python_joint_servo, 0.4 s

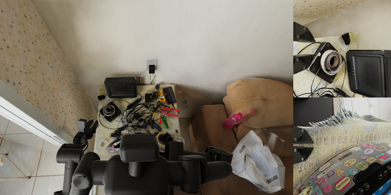R joints -21 -54 71 -158 -26 74 -1, 162 -15 34, 15 52 -84, 99 -8 13, 8. L joints 35 19 33 -152 31 63 -11, 357 338 125, 80 -11 -59, -14 -99 0, 26. Camera -87 -43 1302, 48 2 -87, 3 -100 0
right.servo_j([-0.358, -0.942, 1.231, -2.757, -0.454, 1.287, -0.017])
right.gripper.move(0.008)
left.servo_j([0.616, 0.340, 0.570, -2.649, 0.540, 1.096, -0.193])
left.gripper.move(0.026)

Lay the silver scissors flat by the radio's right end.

right.servo_j([-0.398, -0.935, 1.279, -2.721, -0.467, 1.254, -0.041])
right.gripper.move(0.000)
left.gripper.move(0.027)
